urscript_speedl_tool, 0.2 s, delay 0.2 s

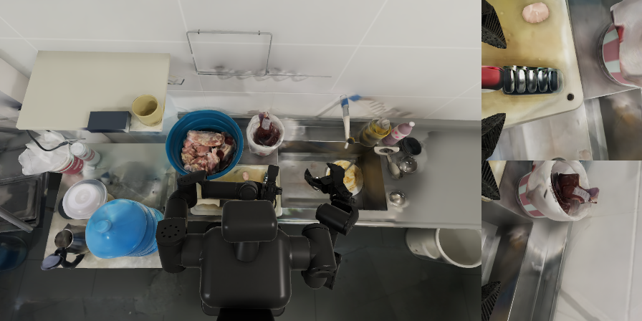R 344 1138 329, -22 58 78, 96 -1 28, 95. L 134 1300 258, 7 93 35, 98 0 -20, 80. Camera 1506, 0 96 29, 100 0 0

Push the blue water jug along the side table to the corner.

speedl(in_tool([0.000, 0.000, 0.000, 0.00, 0.00, 0.00]), a=5) # right
rq_move(0) # right
speedl(in_tool([0.023, -0.068, -0.068, -0.60, 0.16, -0.37]), a=5) # left
rq_move(37) # left
